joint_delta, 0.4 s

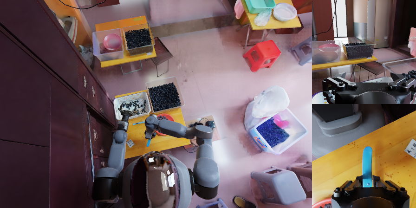R joints -19 75 -54 80 -36 8 -74, 283 44 76, -20 8 -98, 29 96 2, 22. L joints 73 -79 -26 -91 -9 0 6, 549 198 228, 96 -17 -23, -17 -98 0, 103. Camera 73 -7 1459, 35 -1 -94, -4 -100 -1

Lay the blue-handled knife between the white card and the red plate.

R540561432393493630552478
